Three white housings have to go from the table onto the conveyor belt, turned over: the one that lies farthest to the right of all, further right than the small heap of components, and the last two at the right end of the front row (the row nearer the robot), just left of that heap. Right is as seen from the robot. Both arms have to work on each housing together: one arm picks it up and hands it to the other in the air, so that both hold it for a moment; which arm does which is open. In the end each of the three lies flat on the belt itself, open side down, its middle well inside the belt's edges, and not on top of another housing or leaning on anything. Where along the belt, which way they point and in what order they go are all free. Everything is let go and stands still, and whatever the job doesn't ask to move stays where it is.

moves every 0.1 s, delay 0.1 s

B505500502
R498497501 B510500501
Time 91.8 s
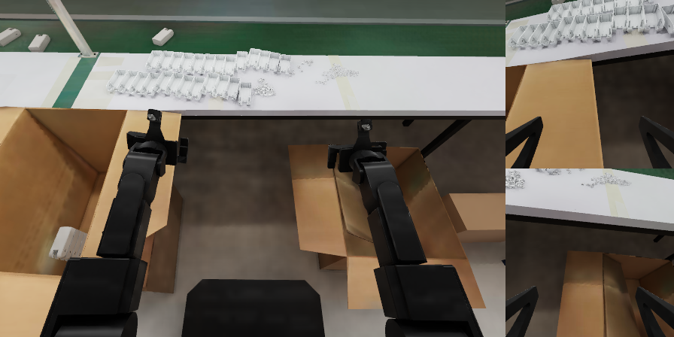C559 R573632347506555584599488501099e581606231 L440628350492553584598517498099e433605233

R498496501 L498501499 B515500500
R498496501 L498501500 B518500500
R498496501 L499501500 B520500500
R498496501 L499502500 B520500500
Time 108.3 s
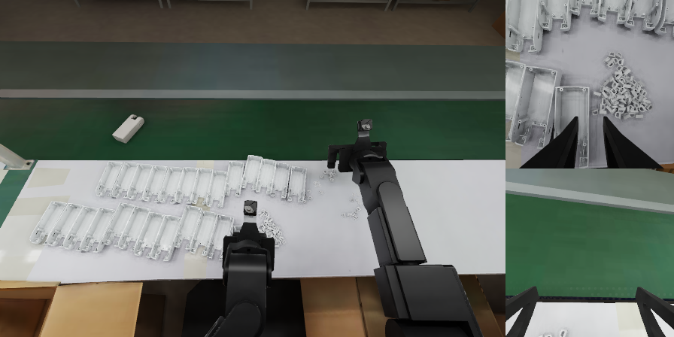C559 R574634347508555583599488499099e579608230 L501640282503586550600500494025e449608203

hold
hold
hold
hold
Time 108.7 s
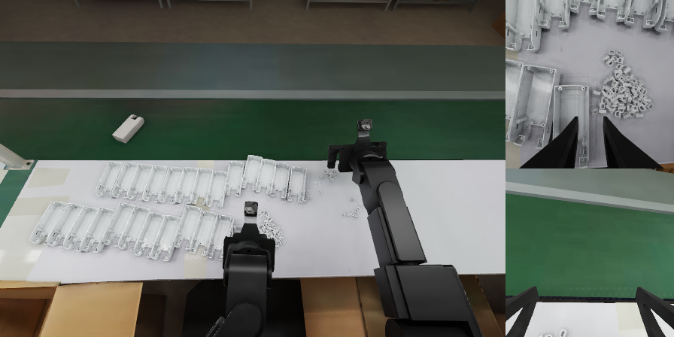C559 R574634347508555583599488499099e579608230 L501640282503586550600500494025e449608203

hold
hold
hold
R499499500500500501474 L500501500
R497498499499499503474 L500503500
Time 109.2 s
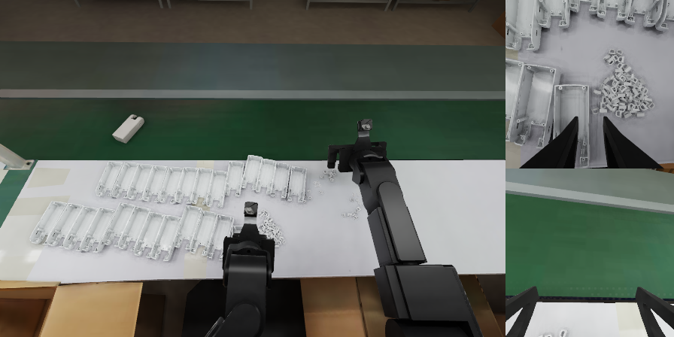C559 R574634347508555583599488499086e579608230 L501640282503586550600500493025e448608203

R494496497499499506487 L499507500
R491492497499499508500 L498510501
R490491495498498510500 L497513501500501500500e492500506
R487491494498498512500 L496514501e491500506
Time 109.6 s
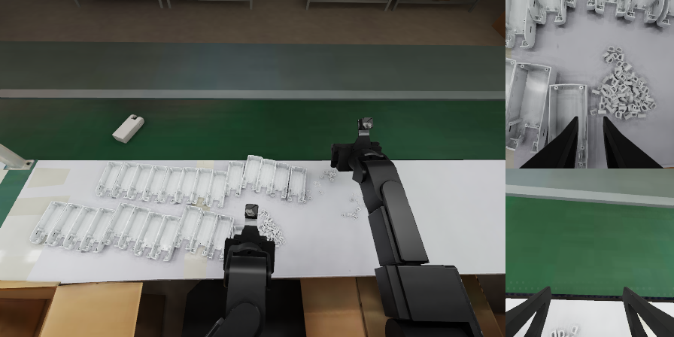C559 R570632346499557582600499503072e579608230 L501644282505586550600498493025e447608204

R487491493498499513500 L495513501
R486493491497498513500 L499512500
R487494491497498512500 L499509500
R488494491497499512500 L498506501
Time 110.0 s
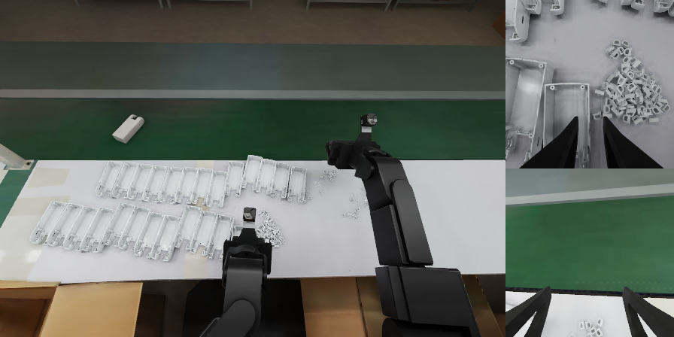C559 R564629344485559579598517506072e577609229 L501649282505586551600499492025e445609205

R487493492497498513500 L498503501499500501475
R486493492498498512500 L498501502500500501475
R488494492497499512500 L498499503500500500489
R486494491497498513500 L498499501
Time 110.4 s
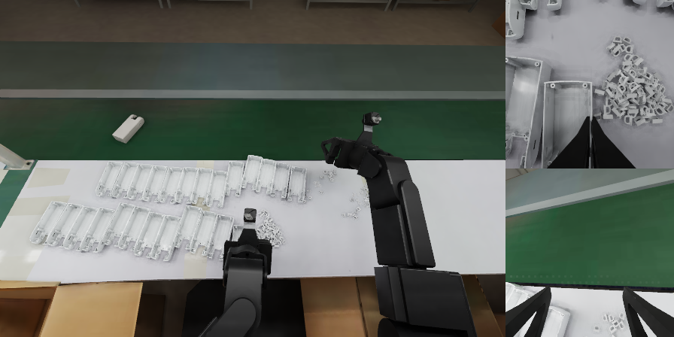C559 R559626342472558576593535508072e575609228 L501650282505586550600499491002e445609206

R487493491497498512500 L498497502
R488494491497499512500 L498495501
R487493492497499513500 L499486501
R486494491497498513500 L500479501e498500504
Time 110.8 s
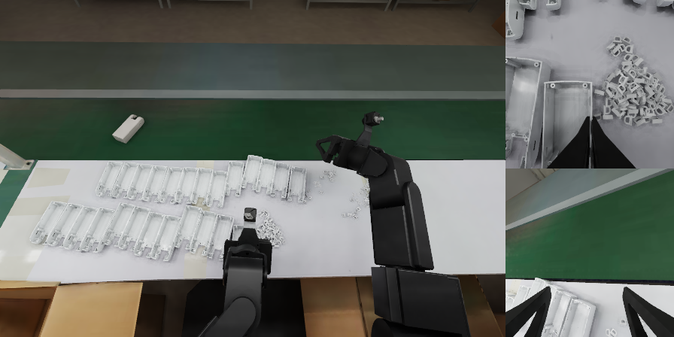C559 R552623340459555572585552509072e573610228 L500649282504588548600501491002e445609206

R488494492497498512500 L503468504502499498499e499501505
R488495491497498512500 L505461508503500497499
R487494492497499512500 L505460514503499491499
R487494491496499513500 L506462520503499487499
